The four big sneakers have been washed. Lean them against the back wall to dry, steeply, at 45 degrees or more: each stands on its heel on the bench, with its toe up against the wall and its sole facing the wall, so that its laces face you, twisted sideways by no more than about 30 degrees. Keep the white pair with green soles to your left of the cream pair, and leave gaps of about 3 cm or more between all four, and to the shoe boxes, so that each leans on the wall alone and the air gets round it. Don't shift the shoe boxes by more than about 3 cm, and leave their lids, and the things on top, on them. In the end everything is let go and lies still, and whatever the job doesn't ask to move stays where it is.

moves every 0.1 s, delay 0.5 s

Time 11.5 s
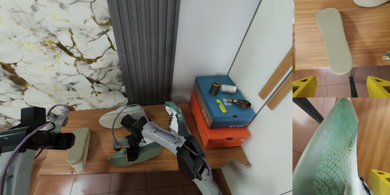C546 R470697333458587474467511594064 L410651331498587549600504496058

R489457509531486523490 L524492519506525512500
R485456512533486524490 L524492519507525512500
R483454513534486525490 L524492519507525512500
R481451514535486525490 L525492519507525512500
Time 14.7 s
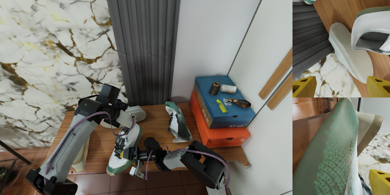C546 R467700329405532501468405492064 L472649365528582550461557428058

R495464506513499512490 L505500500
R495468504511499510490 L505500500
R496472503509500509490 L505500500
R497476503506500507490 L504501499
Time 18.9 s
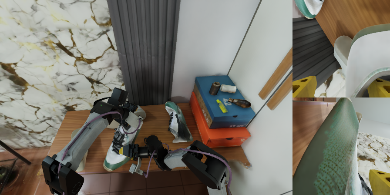C546 R465689331402518503482404478064 L482663374536580548454560434058

R499504494499498499490 L499503502499499499481
R499504494 L500503502499498498481
R499505494 L500503501
R500504495 L500503501
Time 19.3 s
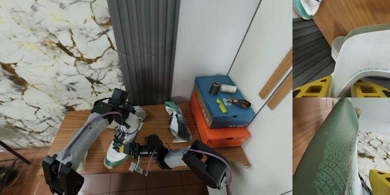C546 R466688333402517505482404477064 L482664373536581546453558434020

R500504495 L501502501
R500503496
R499502497 L502499501
R499501497 L502499501
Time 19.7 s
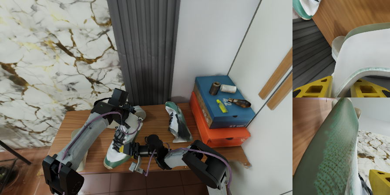C546 R466688333402517505482404478064 L482664374535581546452558434020

R499501498 L501498501
L501497502
L501496502
L501496502
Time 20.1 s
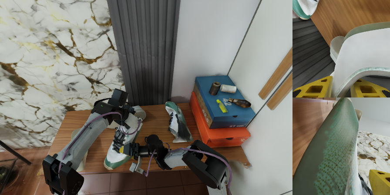C546 R466689332402518504482404479064 L481666373535582546452558434019

L501496502
L501496502
L501496502
L501496502
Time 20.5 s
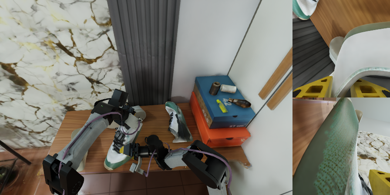C546 R466689332402518504481404480064 L481666373535582545453557433019

R501508498499499498490 L502492502502499498490
R502516497496500495490 L502487503503499497490
R503524496493500493490 L502483503504499496490
R505532494490500491490 L503479504505499496490
R505531494490500491531 L503479503505499496490
R505531494490500491531 L503479503505499496490
R505531495490500491527 L503479504506500496490
R509530502487502491500 L503481501505503498484
R510530504485503491500 L504481500506504498484
R510528504485503492500 L504483499505504499484
R509526503486503492500 L503487497504504499490
R515525502487503492500 L503488497503504500490
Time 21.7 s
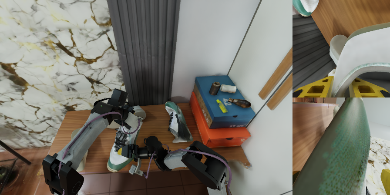C546 R465690329402518502482405475093 L480666374535581547457558431017

R520522500488502492500 L502489496503504500490
R527515498491501494500 L488489496500498497490
R530502497494500497500 L472493495496493495490
R537497498494502497500 L456495495493488493490
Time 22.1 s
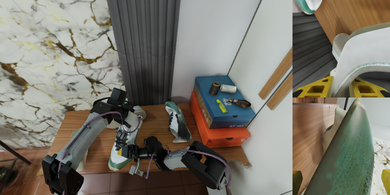C546 R465690330402519502481405476094 L481664376535580549458560432017

R541494500493503497500 L442497494491484493490
R537494502493504497500 L441504494491485498490
R536495504488507495500 L434512497490484502490
R537500508483511493500 L425518498489483504490
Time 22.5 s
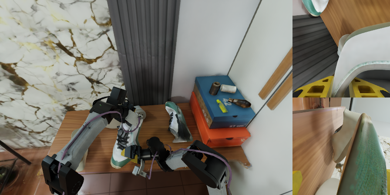C546 R470695329403523501477404484095 L482661377539577551459564435017

R531506509484510493500 L430522498491487509490
R528509510485510493500 L434521496493489513490
R521499510485511494500 L446519493491489506490
R518482510485512497500 L454521492487487499490
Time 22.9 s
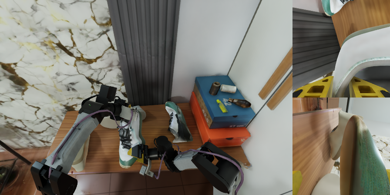C546 R478690328402521500479403485095 L478653376550570552482567428017

R515475509490511499500 L461525493487489498490
R517471511489513499500 L454526496485485495490
R519474512486515498500 L454525496484483493490
R523473514483517498500 L454523496483481489490
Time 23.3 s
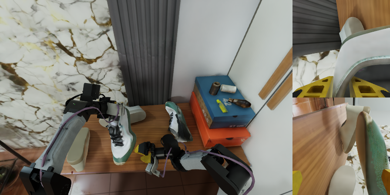C546 R487694330405530504470405504095 L459652379543570557495565424017

R524469515482518498500 L453523497483479487490
R523467515481519498500 L457523498484479485490
R523467514481519498500 L460523500484479484490
R524469512480519498500 L464525501484479483490
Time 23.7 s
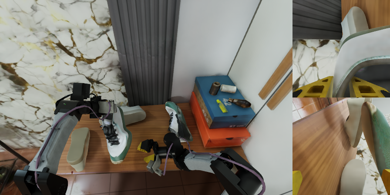C546 R492691331407536508467408521095 L449651380541569560508562422017

R526471510480519497500 L467527503484479483490
R527471509480519497500 L469530506484478482490
R527470507480519497500 L471532508484478482490
R528469505481519498500 L472536511484478481490
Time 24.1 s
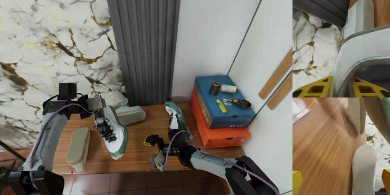C546 R498686334411543515467417545095 L435651381538568563533554422017

R528470504480519498500 L472540512483478480490
R528470502481519498500 L472543513483478480490
R528470502481518497500 L472543512483477480490
R529470500481518497500 L472543511484477480490
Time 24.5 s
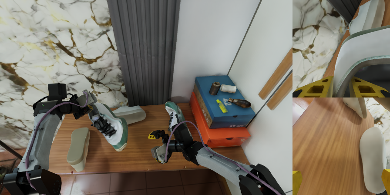C546 R505682337417552520473431568095 L425650382536565567556542429017

R529469499481518497500 L473543510485477479490
R529471497481519497500 L472544510485478478490
R529473495480518497500 L471544510485478478490
R529475495480518497500 L470543510486477478490
